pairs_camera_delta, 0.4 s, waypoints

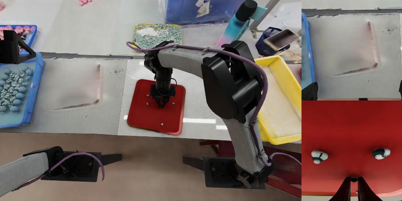R 47 22 592, -2 77 64, 100 6 -4, 8. L -354 -120 333, 0 -13 99, 100 3 0, 90. Camera 577, -1 -36 -93

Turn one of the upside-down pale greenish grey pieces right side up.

R: position x=-1 y=-21 z=-45 rotation rx=+1.9 ry=-0.5 rz=-0.8 grip=-5 | L: position x=+0 y=+0 z=+0
